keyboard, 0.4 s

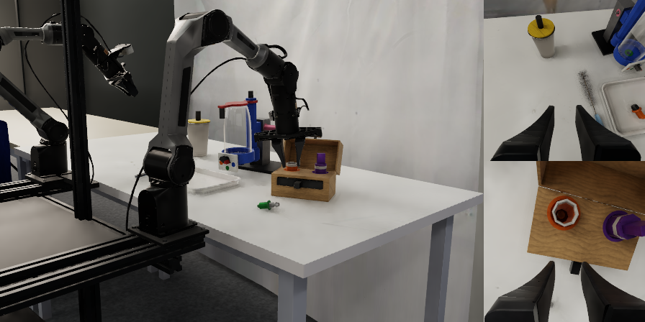R 124 251 1217, 14 98 15, 98 -12 -17, 29. L -340 101 1543, 52 74 42, 59 3 -80, 25. Camera 349, 0 20 98, 100 0 0

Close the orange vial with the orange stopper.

R> a13 r7 w17 k3 q13 l7
